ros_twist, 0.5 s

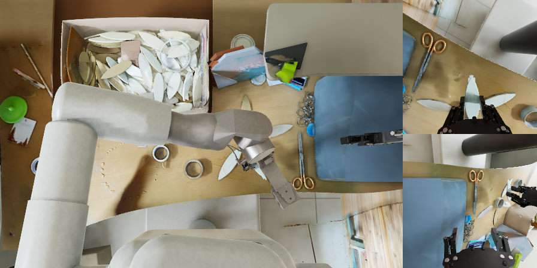R 285 -387 126, 1 58 -81, -4 81 58, 68. L 238 -147 62, -12 -16 -98, -52 85 -8, 29. Camera 152 1 988, 17 0 -98, 0 -100 0

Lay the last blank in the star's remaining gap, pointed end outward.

right_twist: {linear: {x: 0.000, y: 0.000, z: 0.000}, angular: {x: 0.00, y: 0.00, z: 0.00}}
right_gripper: {position: 0.070}
left_twist: {linear: {x: 0.001, y: -0.038, z: -0.012}, angular: {x: -0.01, y: 0.01, z: 0.08}}
left_gripper: {position: 0.016}
